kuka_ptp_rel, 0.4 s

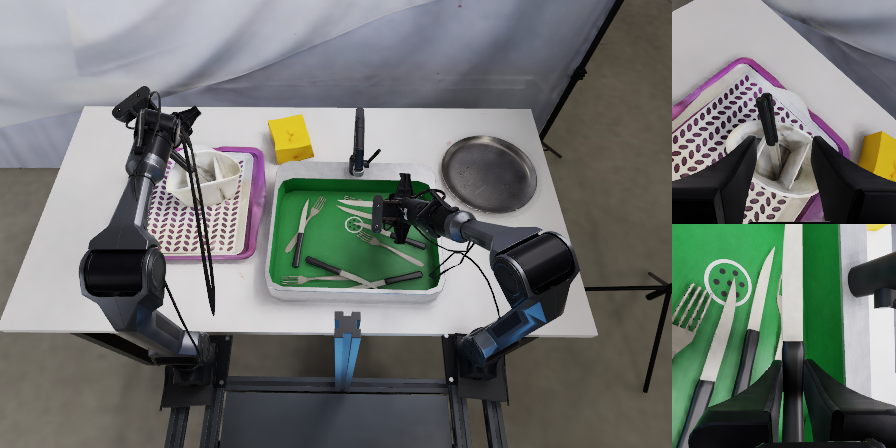R joints 33 94 -41 -22 3 -42, 348 -139 93, 59 26 -77, 80 -8 59, 15. L joints -3 93 -83 21 51 -50, 432 357 265, 57 28 -77, 62 -76 18, 42. Camera -170 3 974, 47 -1 -88, -2 -100 0

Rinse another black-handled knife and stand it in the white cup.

R: PTP_REL {A1 -12.72, A2 1.86, A3 2.76, A4 -21.77, A5 -19.32, A6 0.46}
R: GRIP(0.0)
